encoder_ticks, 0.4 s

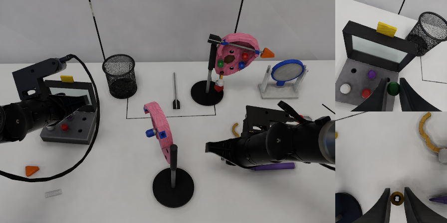R joints 26 104 -42 27 7 3, 326 -137 46, 40 25 -88, -1 -96 -28, 16. L joints -8 96 -45 -15 -5 -6, 419 238 125, 73 -11 -67, 10 -96 26, 15. Camera 2 0 623, 62 0 -78, -1 -100 -1
2348,3226,1565,2360,2130,2083,16,1952,3136,1539,1878,1991,1978,15

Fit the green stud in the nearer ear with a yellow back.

2326,3233,1532,2470,2216,2095,0,1868,3057,1605,1762,1966,1889,0
